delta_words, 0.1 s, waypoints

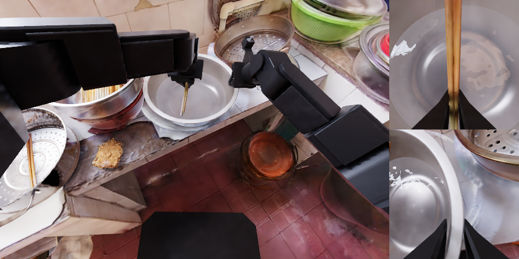R 135 427 434, -30 83 46, 95 23 20, 22. L -24 438 434, 2 98 17, 99 0 -12, 10. Base. Camera 520, 0 86 50, 100 0 0

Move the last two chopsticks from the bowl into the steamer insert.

R near 1 tipaway 0 close 3 L up 30 ccw 1 close 4 B500500501
